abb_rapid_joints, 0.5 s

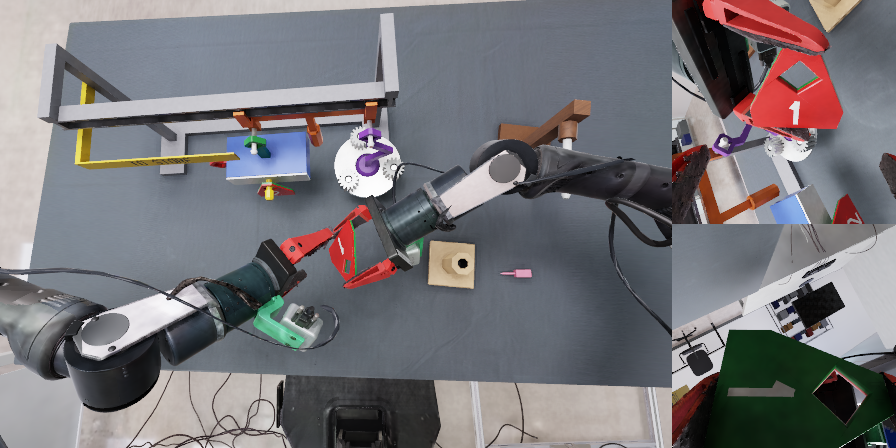R joints 30 145 -71 -128 45 -44, 327 11 263, -44 83 -34, -84 -26 48, 80. L joints -45 135 -26 38 63 16, 323 58 292, 38 -61 -69, -53 46 -71, 94. Camera 304 -8 717, 15 7 -99, -2 -100 -7
T_ROB_R: MoveAbsJ [29.5,145.1,-70.6,-128.1,44.7,-43.6], vmax, fine, tool0;
T_ROB_R: g_MoveTo 79.6;
T_ROB_L: MoveAbsJ [-44.8,135.3,-25.8,38.3,62.8,15.8], vmax, fine, tool0;
T_ROB_L: g_MoveTo 94.5;

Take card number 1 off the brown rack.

T_ROB_R: g_MoveTo 63.5;
T_ROB_L: MoveAbsJ [-34.1,143.5,-33.6,47.4,65.8,17.3], vmax, fine, tool0;
T_ROB_L: g_MoveTo 94.9;
